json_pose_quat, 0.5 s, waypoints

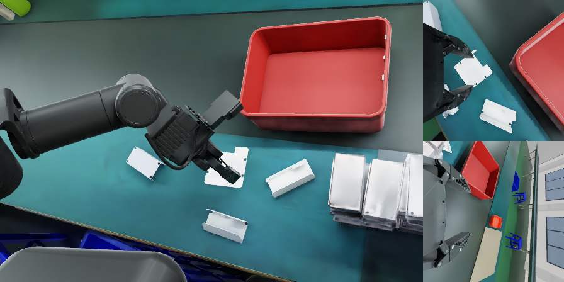R 483 -324 208, 78 23 -59, 28 -96 -1, 108. L 362 179 19, 0 0 -100, -65 -76 0, 82. Camera 145 -202 854, 28 44 -85, 14 -90 -41
{"right": {"position": [0.483, -0.324, 0.208], "rotation": [0.066, -0.883, -0.124, -0.449], "gripper": 0.108}, "left": {"position": [0.362, 0.179, 0.019], "rotation": [0.001, -0.938, 0.347, -0.002], "gripper": 0.082}}

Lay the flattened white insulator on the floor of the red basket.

{"left": {"position": [0.362, 0.184, 0.009], "rotation": [0.000, -1.000, 0.026, 0.000], "gripper": 0.108}}
